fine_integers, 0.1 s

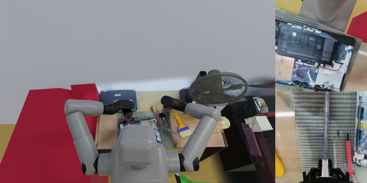R 419 -219 20, 1 0 -100, -1 100 0, 14. L 331 69 115, 0 0 -100, -36 93 0, 22. Camera -131 5 1293, 54 -1 -84, -2 -100 -1
41920,-21855,2005,-160,31329,15,1369,33081,6879,11495,5785,-30851,37,2229

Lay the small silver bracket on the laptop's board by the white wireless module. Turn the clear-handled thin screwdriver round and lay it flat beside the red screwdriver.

41904,-21772,1390,-156,31343,53,0,33114,6892,11495,5782,-30862,25,2090
